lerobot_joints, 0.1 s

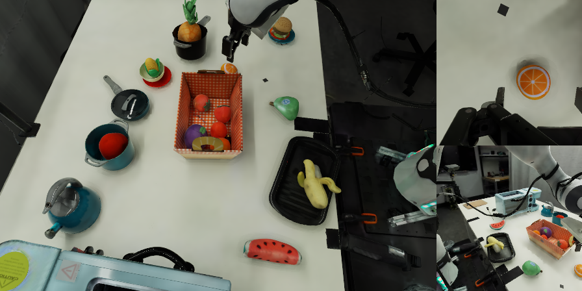R joints -18 27 -16 -109 8 135 -8, 532 -347 113, -1 -3 -100, 49 87 -3, 80. Camera 551 312 748, 2 -46 -89, -100 -8 2
{"j1.pos": -17.9, "j2.pos": 26.6, "j3.pos": -16.0, "j4.pos": -108.7, "j5.pos": 8.0, "j6.pos": 135.4, "j7.pos": -8.0, "grip.pos": 90}

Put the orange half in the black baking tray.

{"j1.pos": -19.7, "j2.pos": 32.2, "j3.pos": -14.6, "j4.pos": -102.4, "j5.pos": 10.8, "j6.pos": 133.9, "j7.pos": -8.7, "grip.pos": 91}
